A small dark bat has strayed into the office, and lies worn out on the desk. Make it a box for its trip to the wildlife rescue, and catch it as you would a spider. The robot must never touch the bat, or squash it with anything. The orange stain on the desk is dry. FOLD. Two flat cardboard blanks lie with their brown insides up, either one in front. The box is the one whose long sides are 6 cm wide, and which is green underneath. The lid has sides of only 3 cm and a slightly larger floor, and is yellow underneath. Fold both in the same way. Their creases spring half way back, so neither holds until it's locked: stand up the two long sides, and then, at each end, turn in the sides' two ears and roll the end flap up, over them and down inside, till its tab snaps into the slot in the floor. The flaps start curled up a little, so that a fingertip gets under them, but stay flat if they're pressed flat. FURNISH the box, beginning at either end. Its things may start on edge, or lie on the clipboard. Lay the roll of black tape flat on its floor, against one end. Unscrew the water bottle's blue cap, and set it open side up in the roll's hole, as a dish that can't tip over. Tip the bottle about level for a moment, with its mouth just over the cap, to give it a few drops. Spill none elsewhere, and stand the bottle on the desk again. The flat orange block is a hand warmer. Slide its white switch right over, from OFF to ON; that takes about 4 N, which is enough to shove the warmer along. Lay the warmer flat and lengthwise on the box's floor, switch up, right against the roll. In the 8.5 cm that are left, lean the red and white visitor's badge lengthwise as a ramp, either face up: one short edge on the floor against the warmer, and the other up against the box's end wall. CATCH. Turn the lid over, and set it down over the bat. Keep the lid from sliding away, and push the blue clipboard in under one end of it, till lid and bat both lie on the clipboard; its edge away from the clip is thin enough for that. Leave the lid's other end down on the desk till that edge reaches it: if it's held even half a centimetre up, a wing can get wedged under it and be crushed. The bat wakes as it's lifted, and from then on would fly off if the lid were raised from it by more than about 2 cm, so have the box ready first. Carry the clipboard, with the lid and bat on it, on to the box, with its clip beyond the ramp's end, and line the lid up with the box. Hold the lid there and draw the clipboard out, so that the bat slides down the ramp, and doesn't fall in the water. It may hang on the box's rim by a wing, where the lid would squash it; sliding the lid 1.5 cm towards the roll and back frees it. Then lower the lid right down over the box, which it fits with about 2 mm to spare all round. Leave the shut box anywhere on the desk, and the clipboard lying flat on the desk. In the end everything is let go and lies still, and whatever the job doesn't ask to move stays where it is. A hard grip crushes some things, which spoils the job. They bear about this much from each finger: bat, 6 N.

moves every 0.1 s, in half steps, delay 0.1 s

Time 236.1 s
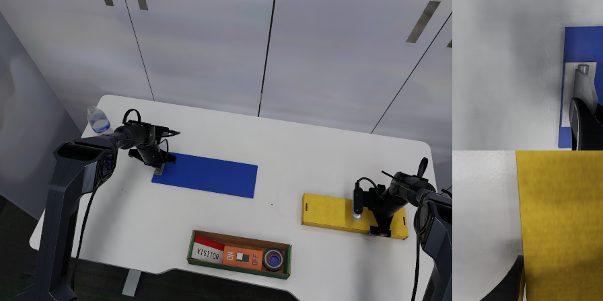C559 R607736333502600500519500598091 L445736379503600506598498481003

R443498509
R435498510
R427498514
R443498511
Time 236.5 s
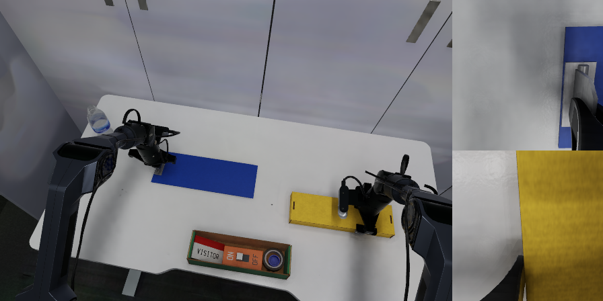C559 R598736334502600499519500598091 L445736379503600506598498481003

R441496513
R445496512
R445496512
R461496509
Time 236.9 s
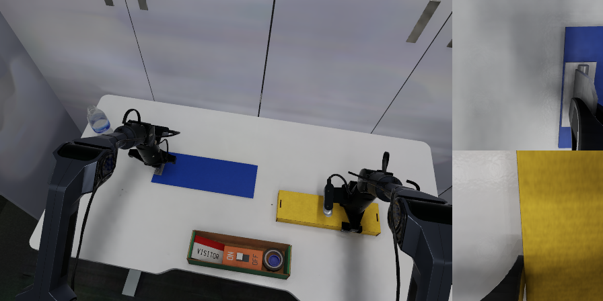C559 R588736336502600499518501598091 L445736379503600506598498481003

R469496508
R473496509
R471496510
R473496509
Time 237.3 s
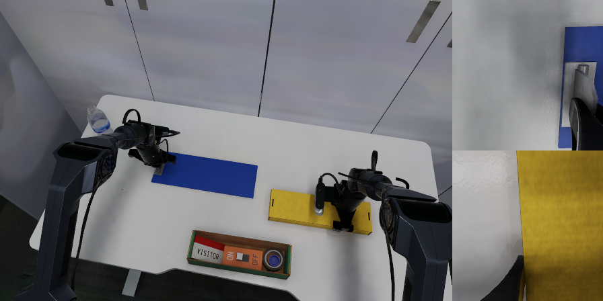C559 R583736336502600499519501598091 L445736379503600506598498481003

R475496509
R478496510
R480496510
R478496510
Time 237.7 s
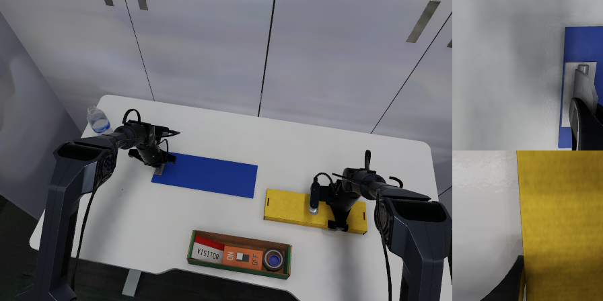C559 R580736337502600499519501598091 L445736379503600506598498481003

R483496509
R487496509
R492496510
R494496509
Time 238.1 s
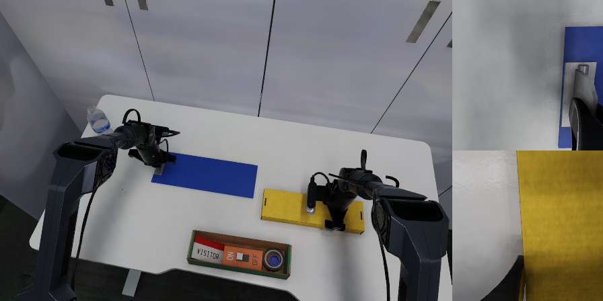C559 R578736337502600499518501598091 L445736379503600506598498481003

R494496509
R495496507
R497496507
R499496506
R501496504
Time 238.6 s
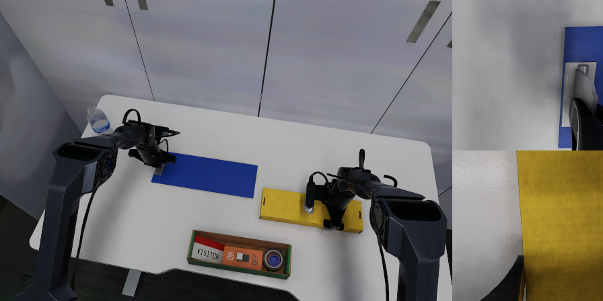C559 R577736338502600499518501598091 L445736379503600506598498481003

R502496502
R502496502
R502496502
R502496502
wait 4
R502498502501500504490
R502496502
R498496500501500506490
R500494500501500508490
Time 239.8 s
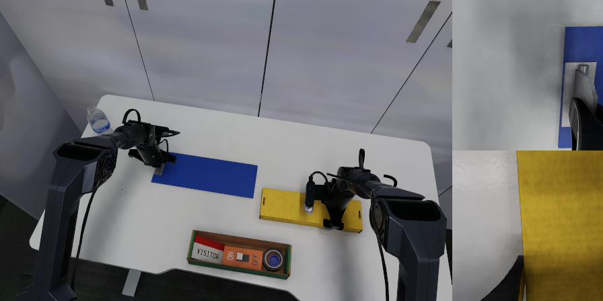C559 R577736338502600499518501598091 L445736379503600506598498481003

R500496500501500506490 L514500477
L530502456
L541502437
L552502429500500502498
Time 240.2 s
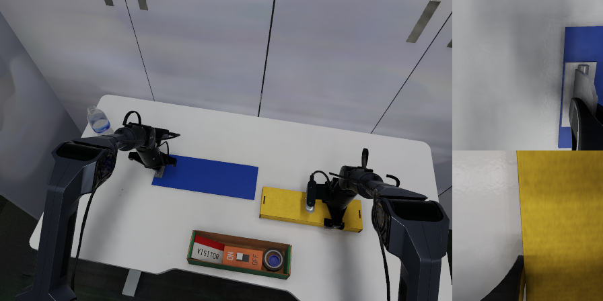C559 R577736338500600499518501598091 L446736376503600505598498483003

L554502429
L550502429500498500498
L550502431
L550500431
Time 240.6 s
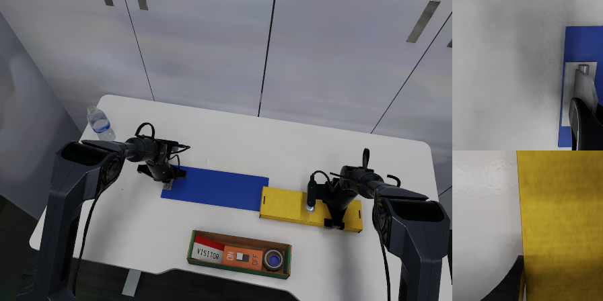C559 R577735338499600499518501598091 L454736365502600505599498484003

L560500442
L568500452
L575500467
L579500477
